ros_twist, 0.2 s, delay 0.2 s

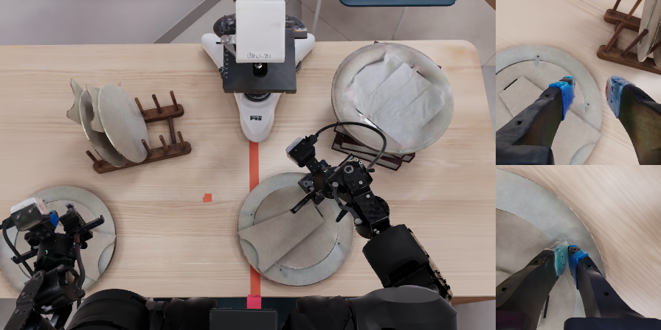R 315 -115 32, 29 26 -92, 68 -74 0, 0. L 231 347 153, 78 24 -58, 40 -91 15, 27. Camera 7 3 998, 34 1 -94, -2 -100 -1

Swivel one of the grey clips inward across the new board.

right_twist: {linear: {x: -0.023, y: 0.002, z: 0.012}, angular: {x: 0.01, y: -0.01, z: 0.00}}
right_gripper: {position: 0.000}
left_twist: {linear: {x: 0.000, y: 0.000, z: 0.000}, angular: {x: 0.00, y: 0.00, z: 0.00}}
left_gripper: {position: 0.025}
